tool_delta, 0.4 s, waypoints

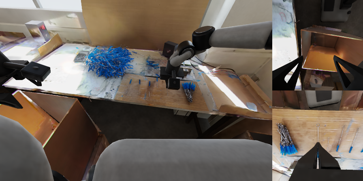R 166 360 381, 1 100 -1, -99 1 14, 0. L -338 248 218, -1 100 3, 1 3 -100, 89. Base. Camera 412, 1 72 69, 100 -2 0

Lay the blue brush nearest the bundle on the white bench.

R454488492498501551499 L500500500 B500500500
